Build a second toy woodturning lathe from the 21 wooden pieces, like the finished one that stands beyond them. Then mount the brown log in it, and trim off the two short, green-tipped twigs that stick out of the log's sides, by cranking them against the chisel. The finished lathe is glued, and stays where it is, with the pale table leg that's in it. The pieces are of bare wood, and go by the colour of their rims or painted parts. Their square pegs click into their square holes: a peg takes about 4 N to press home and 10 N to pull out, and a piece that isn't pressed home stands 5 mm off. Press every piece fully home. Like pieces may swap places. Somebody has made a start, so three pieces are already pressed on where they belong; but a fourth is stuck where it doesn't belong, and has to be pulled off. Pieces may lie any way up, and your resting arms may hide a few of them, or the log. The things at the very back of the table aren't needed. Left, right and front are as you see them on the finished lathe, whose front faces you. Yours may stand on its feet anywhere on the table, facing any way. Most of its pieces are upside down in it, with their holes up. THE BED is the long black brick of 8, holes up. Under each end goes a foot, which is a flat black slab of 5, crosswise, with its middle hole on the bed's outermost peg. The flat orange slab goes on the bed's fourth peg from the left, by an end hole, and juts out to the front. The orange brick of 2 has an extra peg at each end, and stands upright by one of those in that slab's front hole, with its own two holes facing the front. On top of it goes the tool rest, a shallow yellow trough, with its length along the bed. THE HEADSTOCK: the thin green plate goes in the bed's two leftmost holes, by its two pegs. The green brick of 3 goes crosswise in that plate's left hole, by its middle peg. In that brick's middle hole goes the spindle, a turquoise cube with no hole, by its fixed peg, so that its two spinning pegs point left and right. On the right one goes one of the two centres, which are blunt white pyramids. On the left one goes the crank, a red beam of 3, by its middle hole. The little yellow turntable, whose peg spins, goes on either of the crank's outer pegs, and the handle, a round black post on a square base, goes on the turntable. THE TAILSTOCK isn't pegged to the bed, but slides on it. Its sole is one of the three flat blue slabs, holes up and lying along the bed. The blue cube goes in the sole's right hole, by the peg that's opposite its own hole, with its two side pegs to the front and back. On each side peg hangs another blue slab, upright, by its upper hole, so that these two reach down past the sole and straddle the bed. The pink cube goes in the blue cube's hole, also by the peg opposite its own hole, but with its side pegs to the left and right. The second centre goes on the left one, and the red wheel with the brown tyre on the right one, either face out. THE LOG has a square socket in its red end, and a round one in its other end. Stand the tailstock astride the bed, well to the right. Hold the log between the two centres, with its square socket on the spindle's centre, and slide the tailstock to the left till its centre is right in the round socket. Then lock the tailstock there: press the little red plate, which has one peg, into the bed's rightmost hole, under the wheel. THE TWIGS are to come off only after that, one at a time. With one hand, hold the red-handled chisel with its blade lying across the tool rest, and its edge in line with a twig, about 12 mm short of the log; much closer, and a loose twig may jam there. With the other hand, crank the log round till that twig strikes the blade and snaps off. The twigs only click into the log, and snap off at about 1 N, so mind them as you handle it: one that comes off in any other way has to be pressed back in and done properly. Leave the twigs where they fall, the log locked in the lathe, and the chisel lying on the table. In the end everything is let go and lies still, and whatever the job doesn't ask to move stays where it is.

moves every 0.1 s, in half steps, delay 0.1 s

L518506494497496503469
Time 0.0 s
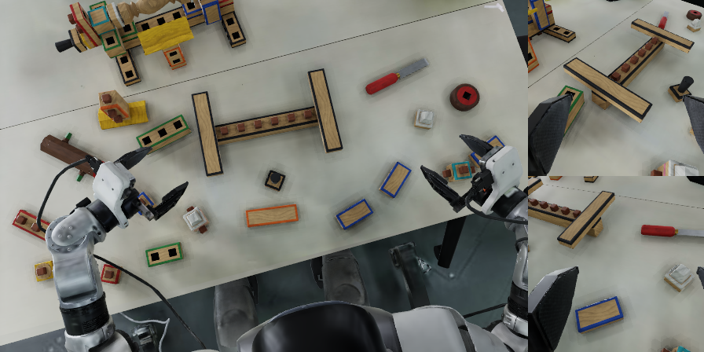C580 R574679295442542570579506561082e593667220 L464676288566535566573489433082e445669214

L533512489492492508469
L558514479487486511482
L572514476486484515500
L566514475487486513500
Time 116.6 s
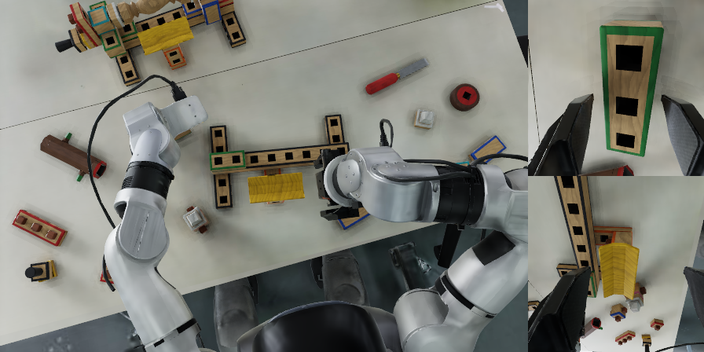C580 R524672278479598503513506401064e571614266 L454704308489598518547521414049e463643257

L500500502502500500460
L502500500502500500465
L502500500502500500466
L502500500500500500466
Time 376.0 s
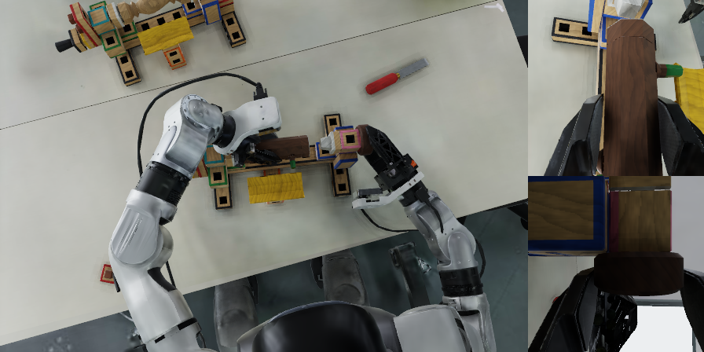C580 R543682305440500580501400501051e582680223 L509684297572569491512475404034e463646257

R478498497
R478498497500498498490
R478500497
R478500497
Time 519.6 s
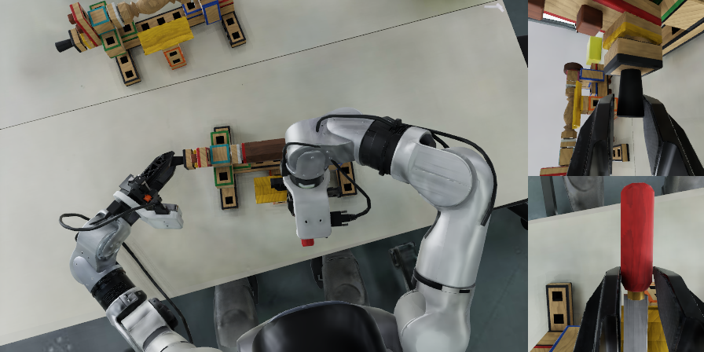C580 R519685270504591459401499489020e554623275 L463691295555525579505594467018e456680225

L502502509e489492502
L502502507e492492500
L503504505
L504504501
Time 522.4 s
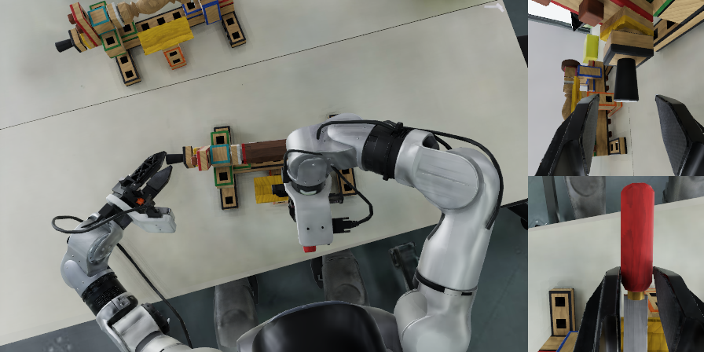C580 R520682267504591460401499489020e557620273 L459690290555528579504593464040e453678222

R525460492498520501490 L488486483
R544456506498534501490 L497494495
R556458515498542501490 L497500497
R558472514496542499490 L497500497
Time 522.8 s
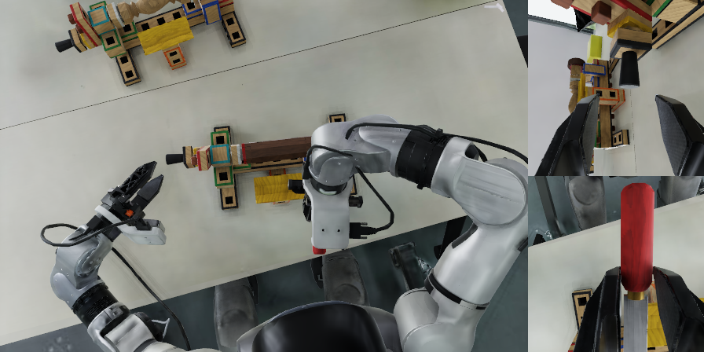C580 R526675267495591460400498507020e566616269 L458688288556526579505594466040e451677219

R559484520496542499490
R558490522498542500490
R557498526498542500490 L496500501e492492492
R557502530498542500490 Le490492491
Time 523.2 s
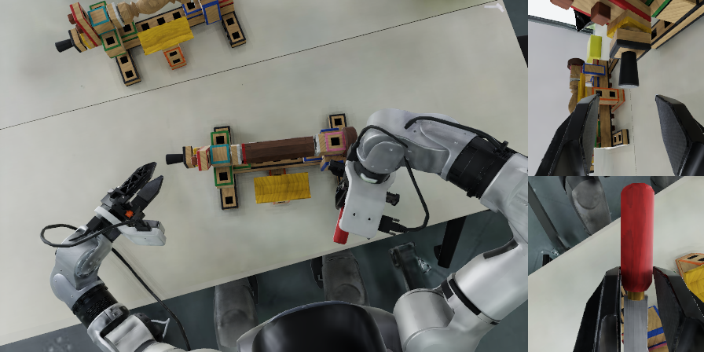C580 R537673271483591461406497534020e577617262 L457688288556526579505594466040e451677219

R560508533499542498490
R561512537500542498490 L504504499
R561518537500542498490
R561520537500542498490
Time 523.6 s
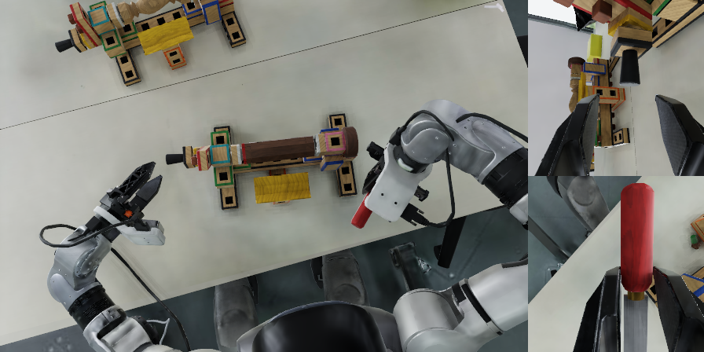C580 R547675277474590466418497558020e585620258 L457688288556526579504594466040e450676218

R562524540500544498490
R562526540500544500490
R560532541500544500490
R560534541502542500490
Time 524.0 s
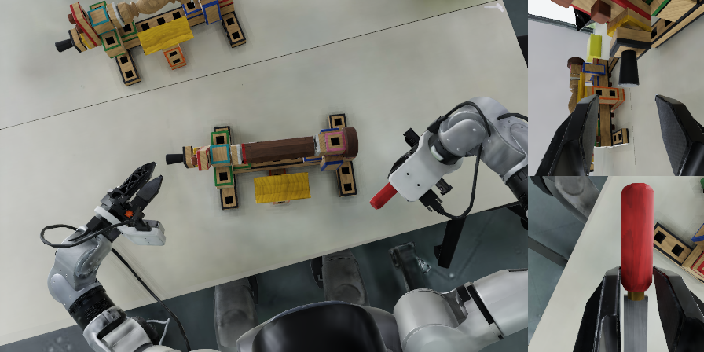C580 R557680282467590473434499575020e588624255 L457688288556526579505594466040e450676218

R558538543502542500490e510528502
R554540542503542503490e507530506
R530520538507528504490
R525516541511526505490
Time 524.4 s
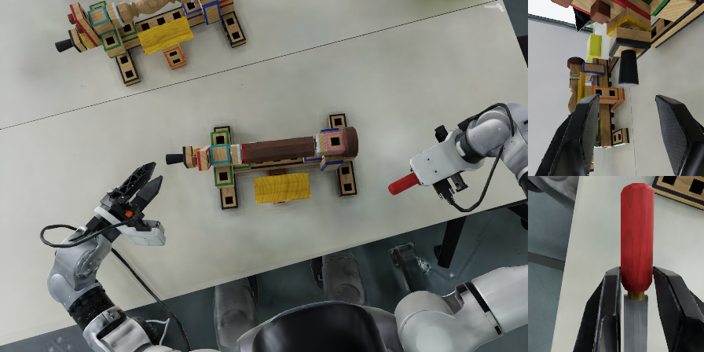C580 R569689288463591481457501590020e589629256 L457688288556526579504594466040e450676218

R532534537507530506490
R536536531503528505490 Le493492494
R530540530505524503490 Le491492494
R524540528505522503490
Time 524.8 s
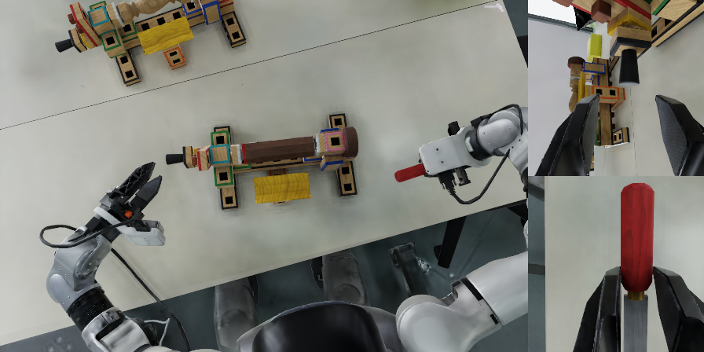C580 R573696292460591487470501595020e588632259 L457688288555526579504594466040e450675217

R523540524505520503490
R521530524506516501490
R515518522508512502490
R508514516506508501490
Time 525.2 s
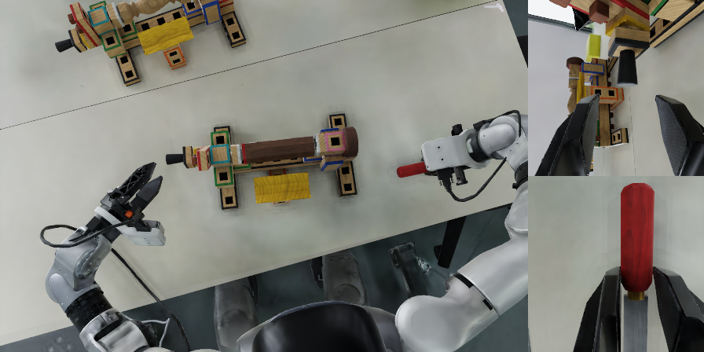C580 R577705294459591491479501598020e587638262 L457688288556526579504594466040e449675217

R505512512506506501490
R504512509
R504510509
R504510509
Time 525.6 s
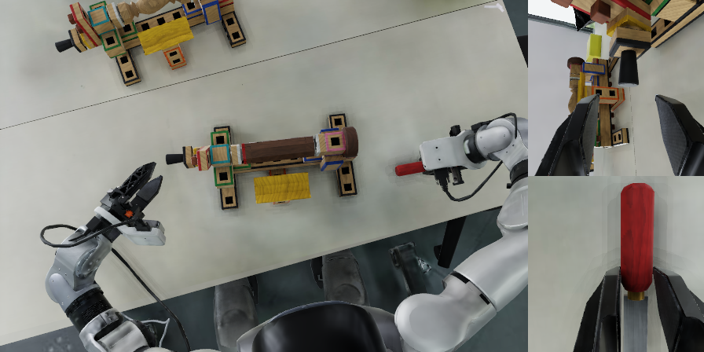C580 R577708295459591492481500598020e586641263 L457688288556526579504594466040e449675217

R506510508
R506510508
R506502508
R504500507
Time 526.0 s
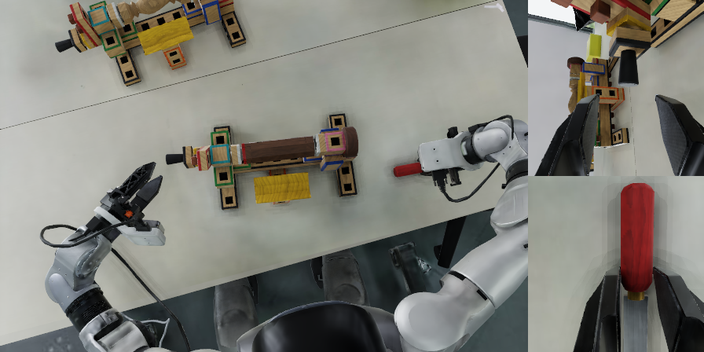C580 R577710295458590492480499598020e586644264 L457688288556526579504594466040e449675217

R504500507
R504500507
R504500507
R504500507
R504500507
R504500507
R504500507
R504500507502504500520
R504500507502504500520
R505500505502504499516
